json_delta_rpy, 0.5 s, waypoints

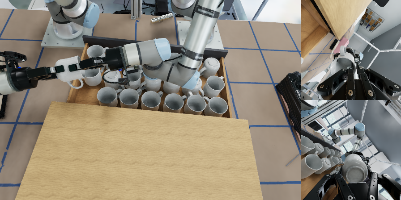R 449 -231 242, -24 97 10, 54 5 84, 74. L 466 -196 273, 23 -97 -10, 59 6 81, 14. Camera 878 14 795, -49 7 -87, 2 100 7

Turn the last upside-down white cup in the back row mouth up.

{"right": {"position": {"x": 1.1, "y": 0.7, "z": 0.6}, "rotation": {"roll": 0.1, "pitch": 0.1, "yaw": 0.0}, "grip": 1.00}, "left": {"position": {"x": 0.0, "y": 2.0, "z": -2.0}, "rotation": {"roll": 0.0, "pitch": 0.2, "yaw": -0.1}, "grip": 0.00}}
